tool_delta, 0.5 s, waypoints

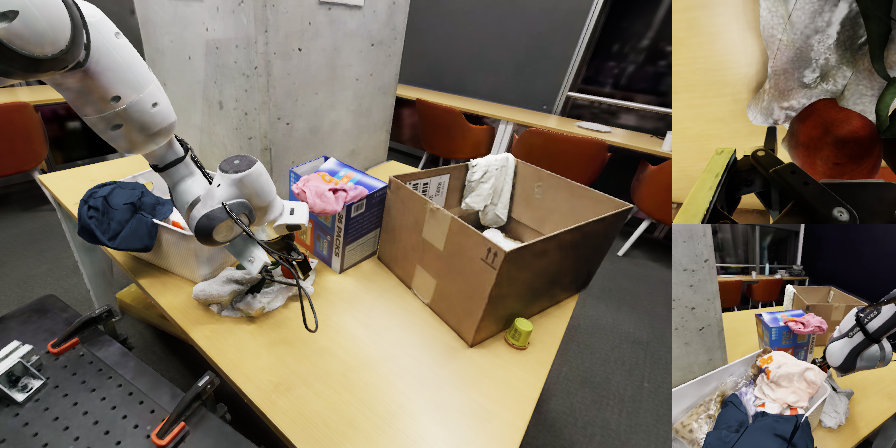R -64 557 697, 28 92 28, -69 -1 72, 79. Camera 606, 4 51 86, 100 -7 0

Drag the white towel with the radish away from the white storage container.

R498500411500499501501
